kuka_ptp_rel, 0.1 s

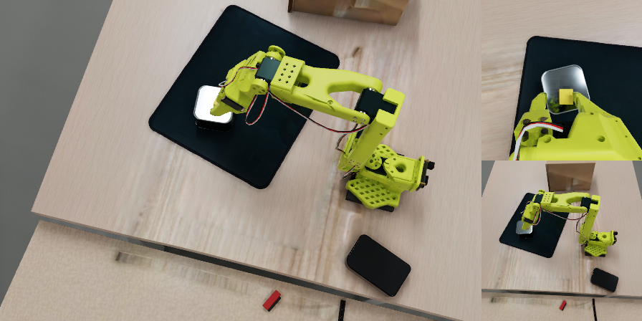R joints 8 -3 12 53 93, 258 -30 84, 46 -7 -89, -14 -99 0, 30. Camera 130 296 825, 9 -30 -95, -96 -27 0

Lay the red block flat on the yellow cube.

PTP_REL {A1 -4.69, A2 -3.14, A3 2.12, A4 3.46, A5 -0.22}
GRIP(31.1)
